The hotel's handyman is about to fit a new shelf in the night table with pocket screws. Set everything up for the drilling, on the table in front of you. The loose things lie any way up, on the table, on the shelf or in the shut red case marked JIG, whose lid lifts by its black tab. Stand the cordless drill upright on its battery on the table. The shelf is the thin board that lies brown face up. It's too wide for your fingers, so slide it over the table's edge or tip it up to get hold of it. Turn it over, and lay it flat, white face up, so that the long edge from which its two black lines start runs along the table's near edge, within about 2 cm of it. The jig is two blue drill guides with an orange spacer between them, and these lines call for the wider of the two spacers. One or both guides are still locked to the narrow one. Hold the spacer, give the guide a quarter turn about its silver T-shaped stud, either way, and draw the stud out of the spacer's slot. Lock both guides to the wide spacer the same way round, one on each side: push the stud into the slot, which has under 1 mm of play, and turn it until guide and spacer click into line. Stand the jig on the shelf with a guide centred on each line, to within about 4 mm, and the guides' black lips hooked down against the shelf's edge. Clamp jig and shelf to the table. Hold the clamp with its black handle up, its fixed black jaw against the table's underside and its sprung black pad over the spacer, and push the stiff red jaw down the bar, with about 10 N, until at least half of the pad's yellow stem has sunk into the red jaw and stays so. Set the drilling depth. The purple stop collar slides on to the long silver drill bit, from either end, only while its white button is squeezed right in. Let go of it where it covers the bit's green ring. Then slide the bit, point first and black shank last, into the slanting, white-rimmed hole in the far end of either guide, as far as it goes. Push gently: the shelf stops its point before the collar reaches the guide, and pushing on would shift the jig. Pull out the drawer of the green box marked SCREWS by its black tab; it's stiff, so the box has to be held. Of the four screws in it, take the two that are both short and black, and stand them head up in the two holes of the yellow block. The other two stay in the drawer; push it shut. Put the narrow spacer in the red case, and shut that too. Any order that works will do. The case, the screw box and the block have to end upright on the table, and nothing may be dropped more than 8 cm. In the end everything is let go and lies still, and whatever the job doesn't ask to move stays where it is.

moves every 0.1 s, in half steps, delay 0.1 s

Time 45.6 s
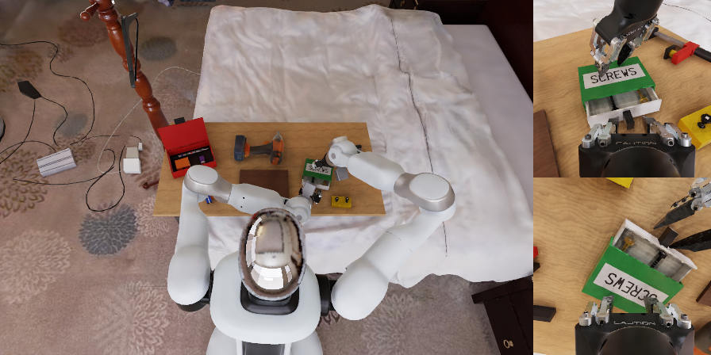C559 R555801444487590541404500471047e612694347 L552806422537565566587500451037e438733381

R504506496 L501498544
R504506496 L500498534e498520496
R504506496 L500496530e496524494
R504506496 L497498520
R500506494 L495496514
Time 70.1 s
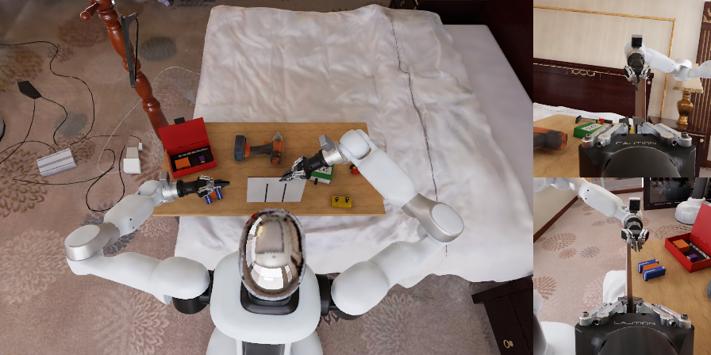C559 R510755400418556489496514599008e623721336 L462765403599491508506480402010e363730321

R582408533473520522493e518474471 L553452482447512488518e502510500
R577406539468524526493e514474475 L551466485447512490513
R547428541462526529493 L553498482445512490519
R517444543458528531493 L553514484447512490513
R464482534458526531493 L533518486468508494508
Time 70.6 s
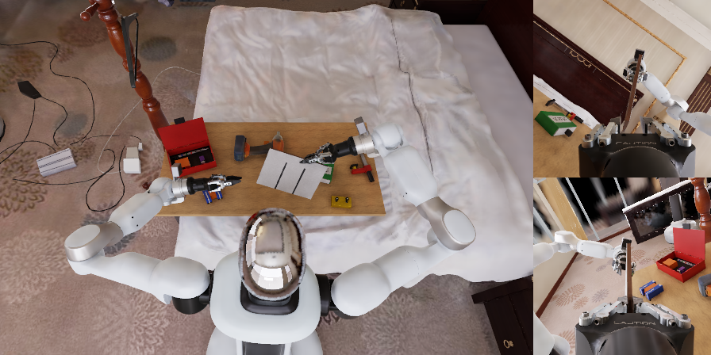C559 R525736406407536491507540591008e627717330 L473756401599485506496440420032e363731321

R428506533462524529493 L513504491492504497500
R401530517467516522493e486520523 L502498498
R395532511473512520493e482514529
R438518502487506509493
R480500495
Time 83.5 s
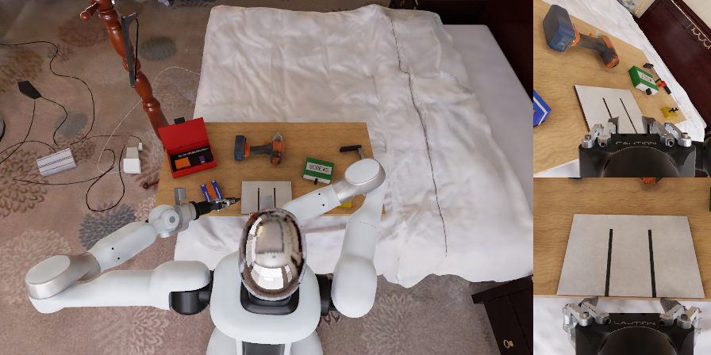C559 R497812390500586550600500500095e576709372 L467782394576547545564435459039e358712294

L468500536502520524505
L476504526499516520507
L478504526499516520505
L481502521499514516505
L485500519505508508500
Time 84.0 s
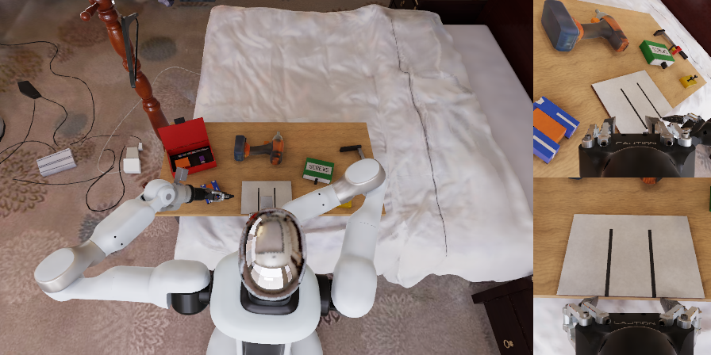C559 R497812390500586550600500500095e576708372 L460784400571564530568449448049e358720301

L491504509
L498502502
hold
hold
hold
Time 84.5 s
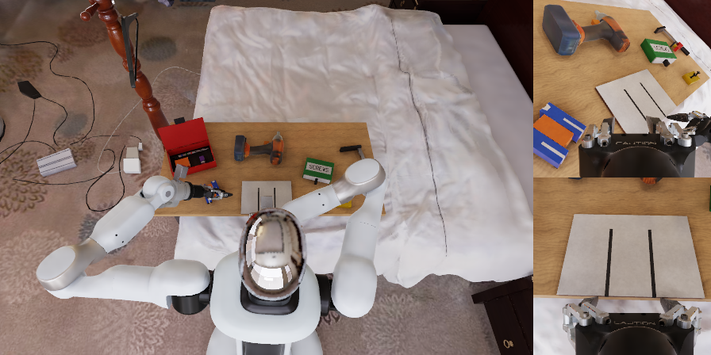C559 R497812390500586550600500500095e576708372 L458784401570565530568452445050e358721302

L496500504498502504500
L492504507504504506500
L494504504502504504500
L498502502
hold
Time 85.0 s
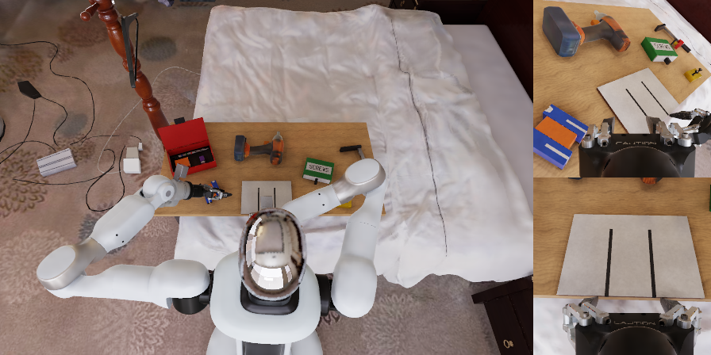C559 R497812390500586550600500500095e576708372 L458785402569566530568454443050e358721303

hold
hold
hold
Le500494502
Le500490504
Le500484504
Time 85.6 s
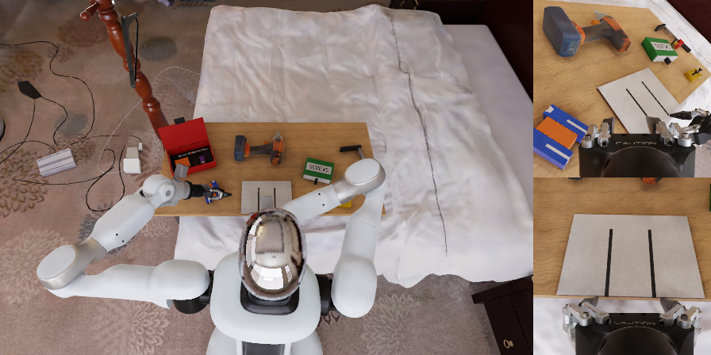C559 R497812390500586550600500500095e576708372 L458785402569566530568454443050e358720303

Le500480504
Le501472508
Le501458512
Le503432514
Le507404522
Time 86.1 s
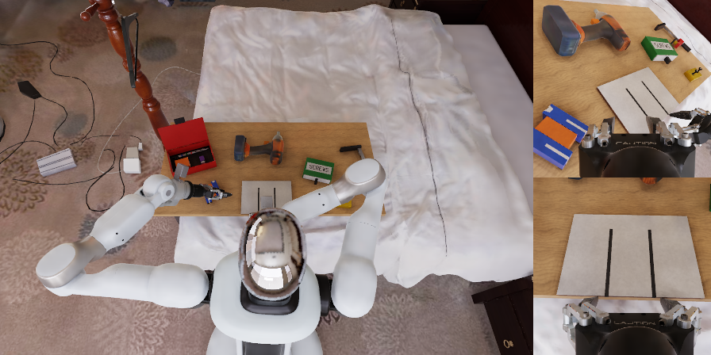C559 R497812390500586550600500500095e576708372 L458785402569566529568454443050e358719304

Le512378527
Le519352537
L496500500e527328544
L492500501e536306552
L490502501e546284559
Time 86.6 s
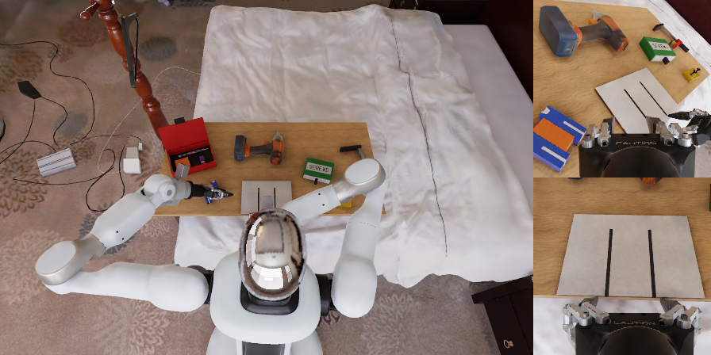C559 R497812390500586550600500500095e576708372 L459785402570565529567453443050e359716305

L484502501e557264566
L476502502e569250570
L462502505500492506500e570260559
L444504508503490508500e565282542
L431504513503486510500e558310524
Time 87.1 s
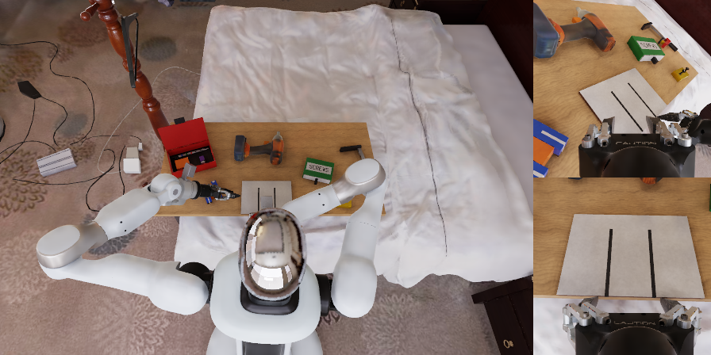C559 R497812390500586550600500500095e576708372 L467785400574563524562450440050e361705313

L421502515503484510500e551342507
L419500516503484510500e540374493
L425498515503486510500
L439496512503488508500
L459496511502490504500e511462485
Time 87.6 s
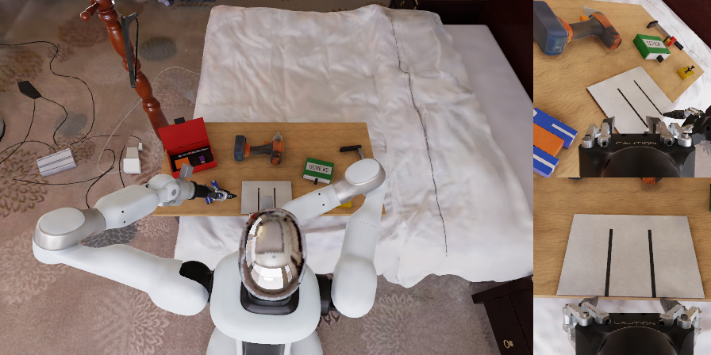C559 R497812390500586550600500500095e576708372 L463786401572565526565452441050e366688317

L468496506502492502500e511464491
L468498502502494504500
L468496504502494504500
L470494506502494504500
L476494506
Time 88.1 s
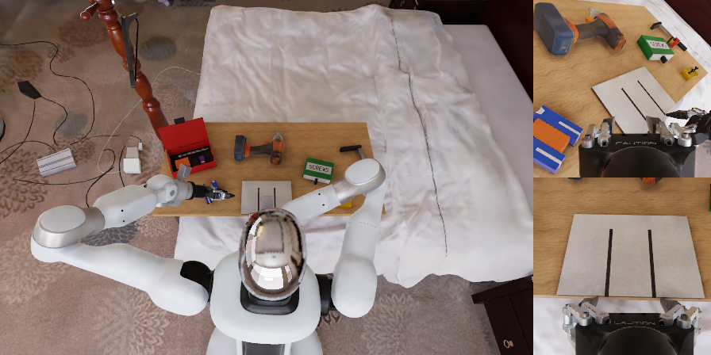C559 R497812390500586550600500500095e576708372 L461786401571565528566453442050e368684317

L484496505
L490498503
L494498502
hold
hold
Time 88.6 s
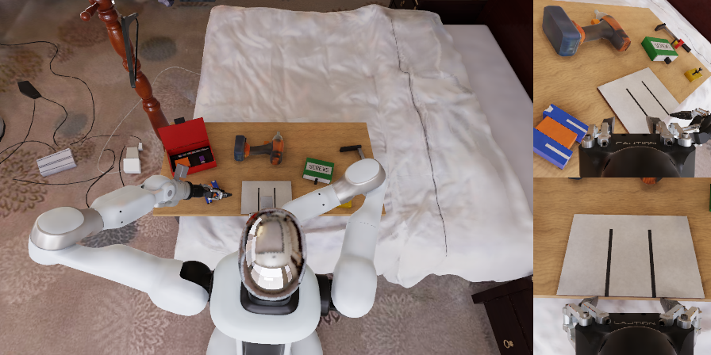C559 R497812390500586550600500500095e576708372 L458785402569566530568454443050e369682316

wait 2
L483508511497514518507
L465516520492530537508
L456516537495536544512
L454520537495534544509
L454520535493534547512
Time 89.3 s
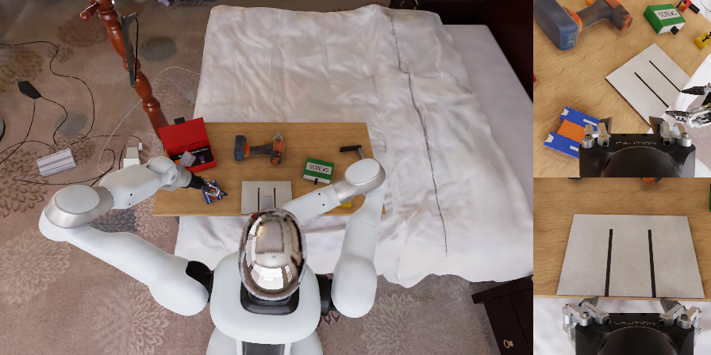C559 R497812390500586550600500500095e576708372 L452788405556582513565467431061e380672328

L456518535493534547508e620438590
L456518535493534545511e630446585
L452522533493534547508
L450522533493534547512
L456520533493536547508
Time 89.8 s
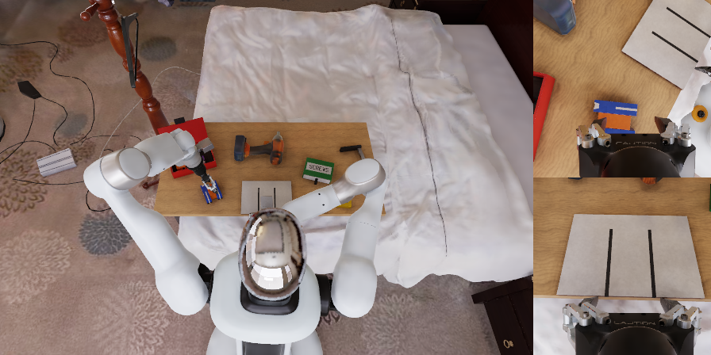C559 R497812390500586550600500500095e576708372 L440793412520598495550485415077e406660348

L475512522496520526505e583494539
L495504510499506508500e541496513
L490502501
L496502500
hold
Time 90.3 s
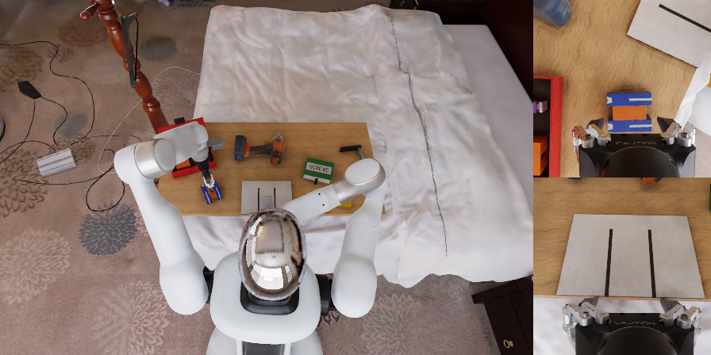C559 R497812390500586550600500500095e576708372 L436795415504600491541490409083e420660356

hold
L498534496
L497566492
L501570486
L505558488
L506532494
L506516496e510502505
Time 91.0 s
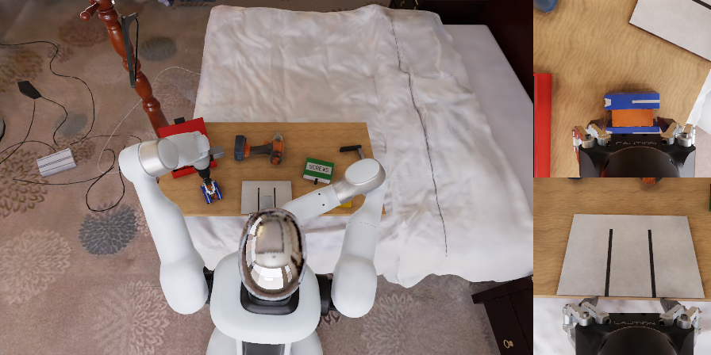C559 R497812390500586550600500500095e576708372 L435807414503600491541491409083e419665360

L504504500502498498460e510496501
L500502498502500500460
L500500496500500500460
L502498500500500500460
L502498500500500500460
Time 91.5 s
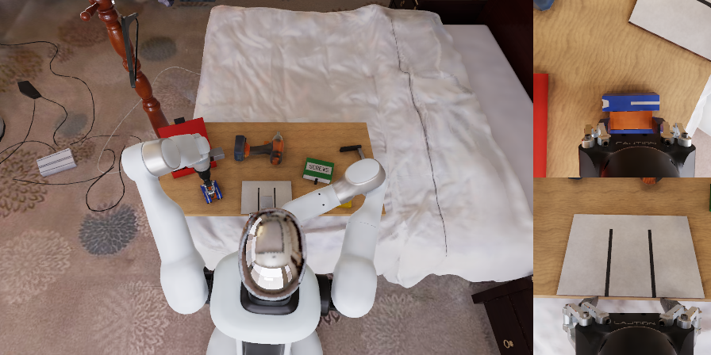C559 R497812390500586550600500500095e576708372 L436809414504600492541491409060e421665360

L502498500500500500460
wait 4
R497466492500500504500 L500472500
R495432484501498508500 L500442500
R478416503504494532489 L508430505506506496490
R467420522506492552489 L516436501510514493490
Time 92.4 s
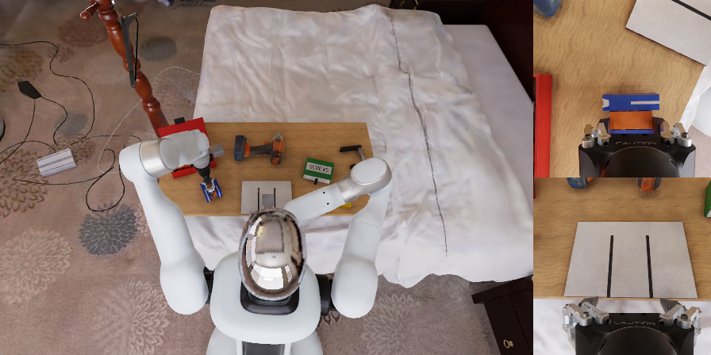C559 R495804389494586551600506501094e582706369 L437801414504600492541491409060e420662357

R472424530506492560482 L540454493517528485490
R468424528506492564488e644556402 L558466492525540478490
R472426528506492564482e625570397 L567474485526544474490
R472426530504492564487 L567474485526544474490
R472426532504492564482 L567474487526544474490
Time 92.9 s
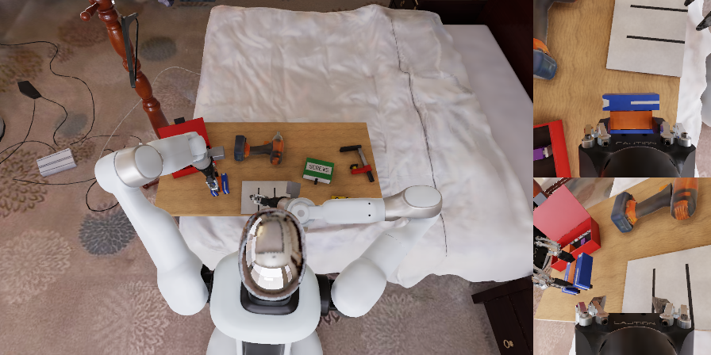C559 R486784397446566553581557511069e613714349 L449791413520598507511505401060e413655346

R474426538506494564488 L567474489526544474490
R490462525502498536492 L567474489526544474490
R503496510499502510500e507522487 L567472489526544474490
Re502514496 L567472489526544474490
R498502498 L566472492526544474490
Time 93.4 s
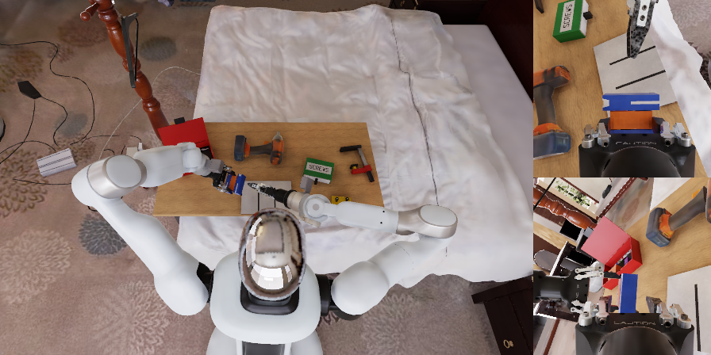C559 R482772403426542553557581516055e623722337 L464784411544588516478528407060e402656339

L540484495515524485490
L512498497504506494490
hold
hold
hold
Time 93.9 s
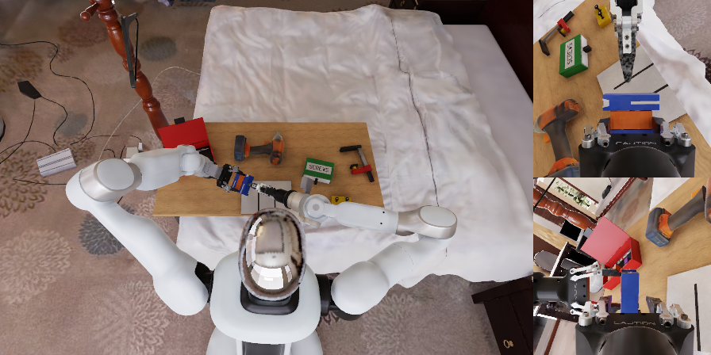C559 R482772403426542553557581515055e623723337 L473781410557581516464542416060e397659339

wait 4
R484512507502500500500
R469524516504500502500
R465530520
R473526520
R485514515
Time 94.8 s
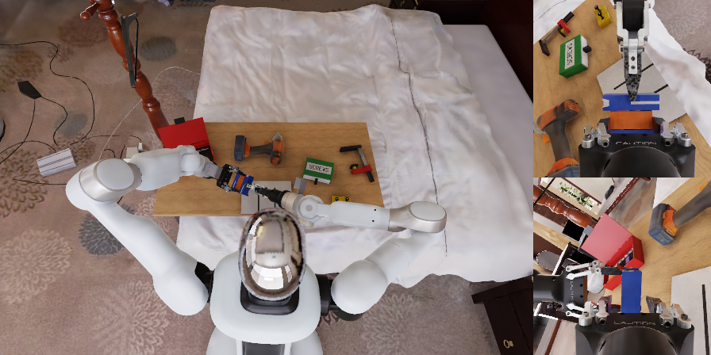C559 R477775405425540553556581517055e619726342 L473781410557581516464542416060e397659339

R493508509
R498504506500500500460
R500502504500500500460
R502502502500500500460
R502500500500500500471
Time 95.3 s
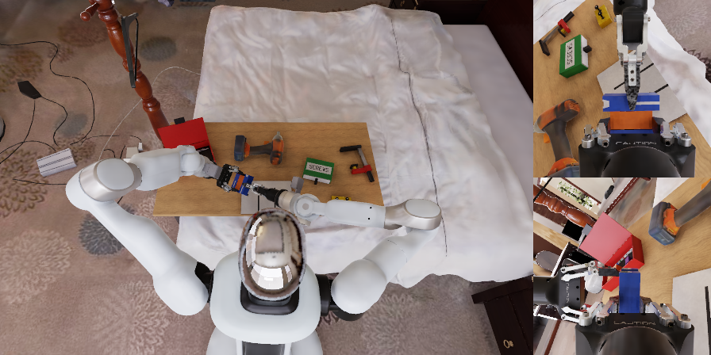C559 R474777407426541553556581517030e616727345 L473781410557581516465542416060e397659339

R502500500500500500471
R502500500500500500471
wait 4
R500500500489508509490
R500500500475514518490
R500500500471516520490
R500500502471516520490
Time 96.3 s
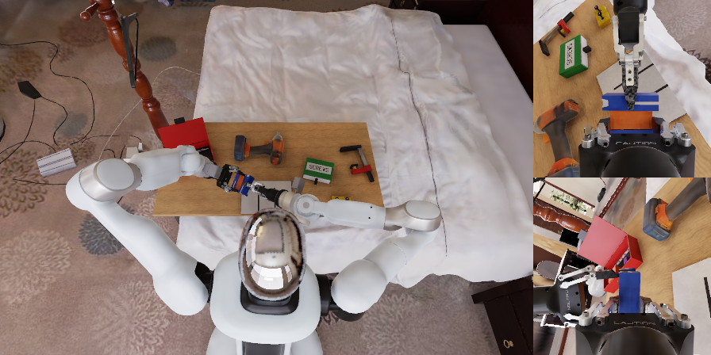C559 R474777407426541553550586504030e617730344 L473781410557581516464542416060e397659339

R500500502471516520490e503550482
R500500500471516522490e503562478
R500500500469516522490
R500500500469516522490
R498500502469516520490e494562476
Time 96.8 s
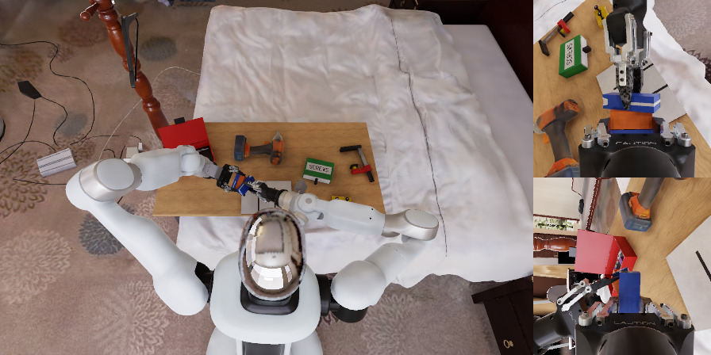C559 R474777407426541553532591474030e617740340 L473781410557581516464542416060e397659339

R498500502469516520490e485592463
R498500500469516522490
R500500500469516522490
R500500500469516522490e454616445
R498500500470518524490e444612444
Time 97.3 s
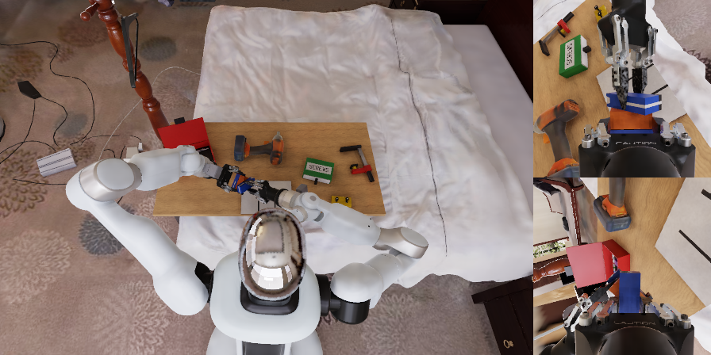C559 R474777407426542552511585448030e612761331 L473781410557581516464542416060e397659339

R498500500468518524490
R500500500467516522490
R500500500469516522490e433580454
R498500500469516522490e427576453
R498500500469516522490
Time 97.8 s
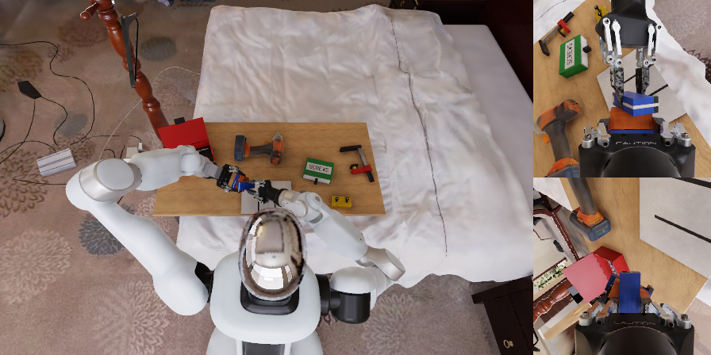C559 R474777407425542552487567427030e597783319 L473781410557581516464542416060e397659339

R500500500469516522490
R500500500469516522490e425552461
R500500500467516522490e419550461
R498502500481510515490
R498502500494502506490
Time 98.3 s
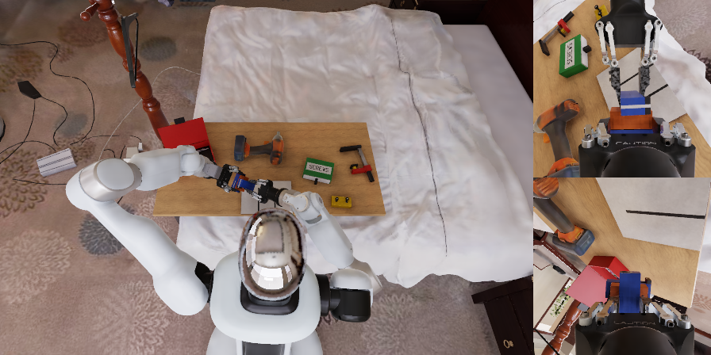C559 R474777407425542551468544416030e582795312 L473781410557581516465542416060e397659339

R502500496
R506498494
R509496491e475514482
R511496489e462518476
R515492487
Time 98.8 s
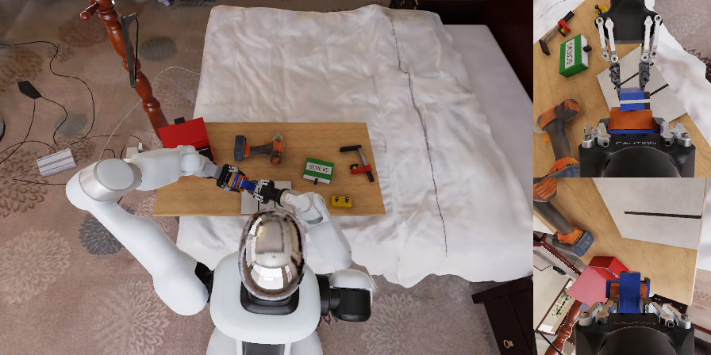C559 R476776406425541551466542416030e578797309 L472781410557581516465542416060e397659339

R519488487
R514492493e481508487
R506498498e477510492
hold
hold
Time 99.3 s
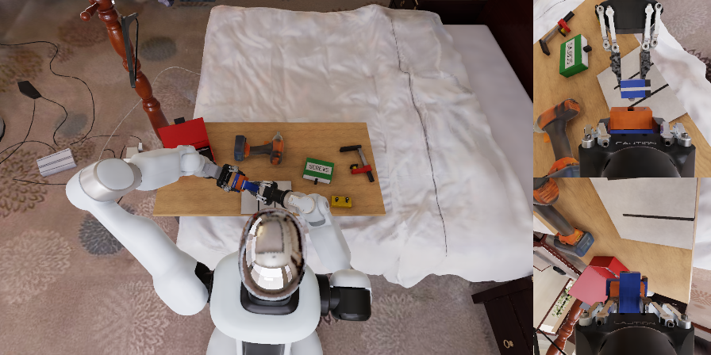C559 R478775404424541551466542416030e575798305 L473781410557581516465542416060e397659339

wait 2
R524490494507494491490
R547480491517486483490
R563474506530476470490e538480530
R563478514538468463490e533476542
R562478524540468463490
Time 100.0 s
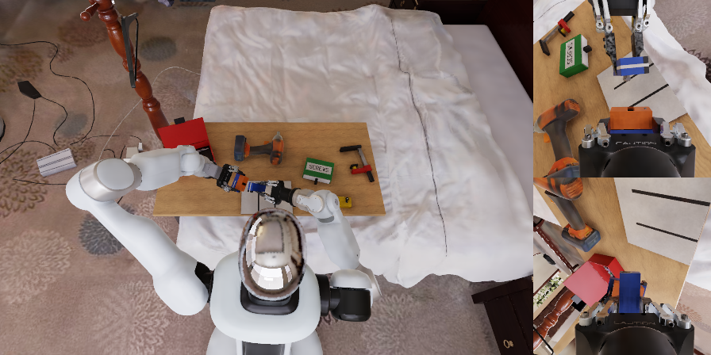C559 R486772402424546546486558420030e582795309 L473781410557581516465542416060e397659339

R566484524537468461490
R564484522537468461490
R566482524539468461490
R564482522539468461490
R564482524537468461490
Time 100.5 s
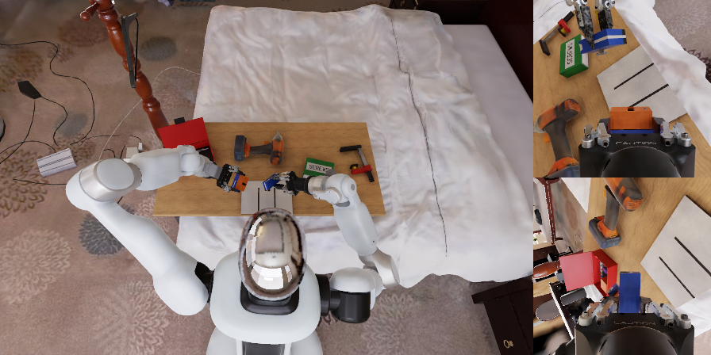C559 R500768406427555541527578444030e595785319 L473781410557581516465542416060e397659339

R564482522537468461490e574424525
R564482522537468461490e579414517
R559486518534472464490
R551486517530474468490
R543488513526478472490e548436497
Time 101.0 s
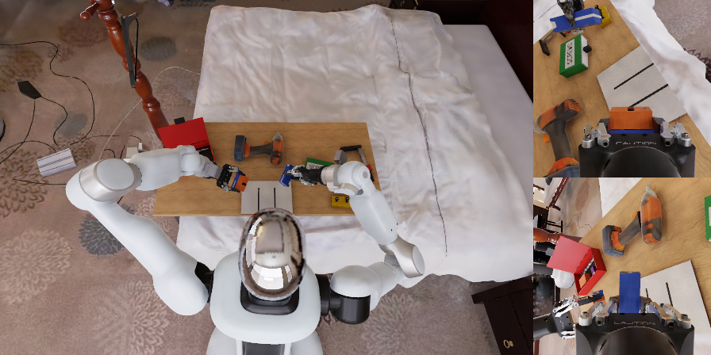C559 R516764410436565540567573489030e612766324 L473781410557581516465542416060e397659339

R539490513522482476490e552432493
R537494512521482479490
R533494512519484481490
R535494510517486481490
R539496509517488479490e564320466
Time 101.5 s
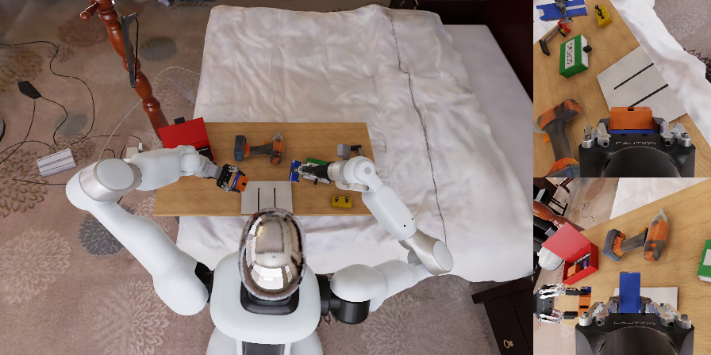C559 R523761412440568543579559516030e625746321 L473781410557581516465542416060e397659339

R539498509515488481490
R535496510515488483490
R535494510515488483490
R533492510515488483490
R539488513519486479490
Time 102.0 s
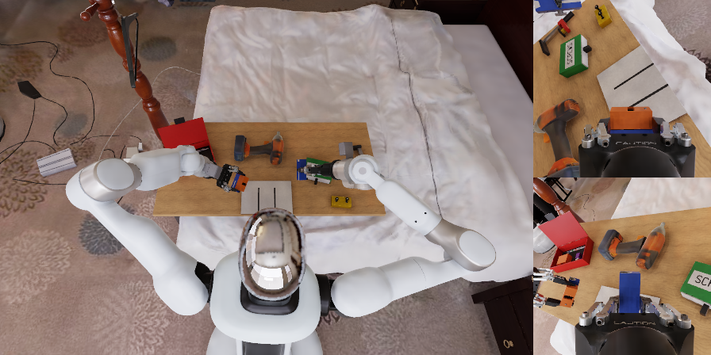C559 R529760413445570545583545532030e633714315 L473781410557581516465542416060e397659339

R543488513522482476490
R547486515528478472490
R549486515530476470490
R543490509534472468490
R541496507538470465490
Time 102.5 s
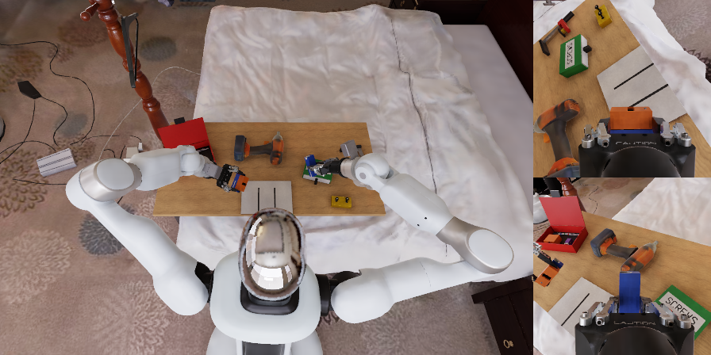C559 R540757417453571552581512558030e633697308 L473781410557581516465542416060e397659339

R526508500540470465490
R516514497542472465490e508508467
R501512490523482480490e503498480
R497506490504494496490
R502496502
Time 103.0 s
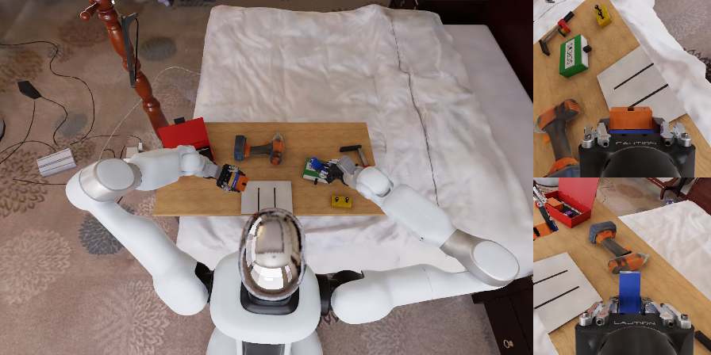C559 R545759417458567562565474571030e635699301 L473781410557581516465542416060e397659339

R502498502
R502496504
R502496504
R502498504
hold
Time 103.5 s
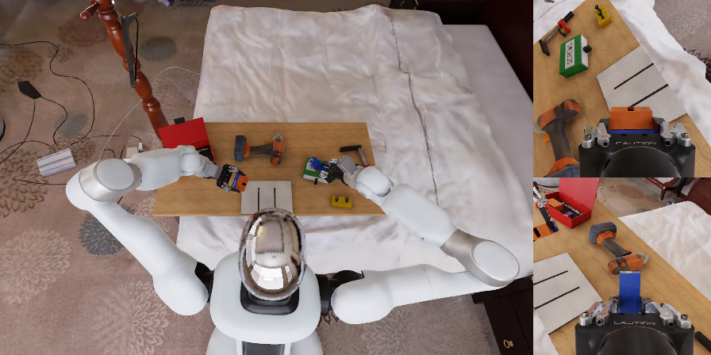C559 R545759417458566562565474572030e635699301 L473781410557581516465542416060e397659339

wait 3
R502512498519490483490
R504522496536478466490
R495534480537472459490
R495536480537472459490
R495538482535476458490
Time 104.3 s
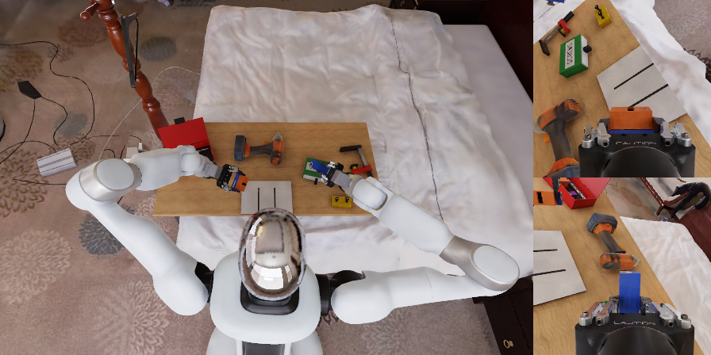C559 R547762418464558573544442568030e636701299 L473781410557581516465542416060e397659339

R497538482535478456490
R493538482533478456490
R495538482531480456490
R497536484529484456490
R495534484527486456490
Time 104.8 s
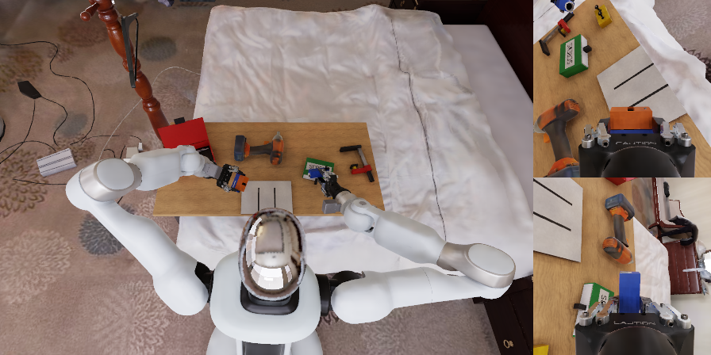C559 R547768416471546584506413550030e636703299 L473781410557581516465542416060e397659339

R495534484521488460490
R495532484518490465490e489492545
R497528488520492465490e508552499
R497528488518486465490
R512520493511502479490e515610449
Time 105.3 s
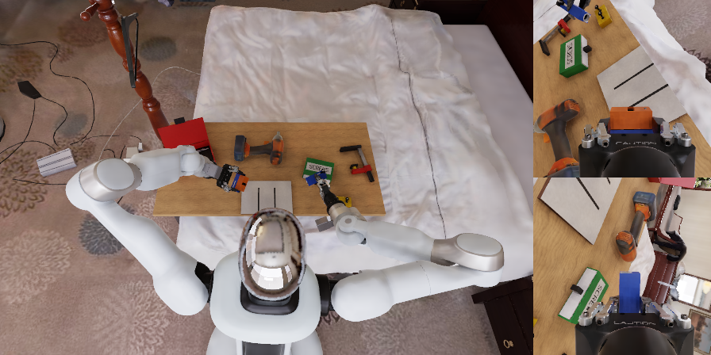C559 R546774414475535590465410525030e635706306 L473781410557581516465542416060e397659339

R506520496512504477490e507614457
R508518495522502466490e499640452
R517530491529502448490e491642453
R525536490534504436490e485632463
R531544490539506423490e480622473
